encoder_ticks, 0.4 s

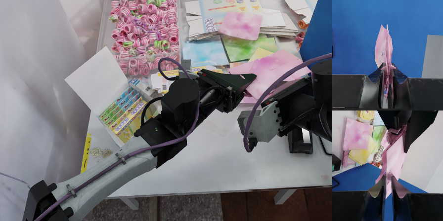R joints 28 78 94 -49 -4 -93, 357 -148 368, 70 46 -54, 46 30 84, 9. L joints -43 98 83 13 -4 -93, 389 -87 361, 77 -64 -5, 7 1 100, 9. Camera -2 1 855, 52 16 -84, 9 -99 -13
2365,2936,3121,1487,1999,990,9,1555,3167,2990,2192,2008,990,9

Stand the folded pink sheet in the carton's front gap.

2365,2936,3121,1487,1999,990,0,1557,3168,2989,2202,2009,992,0
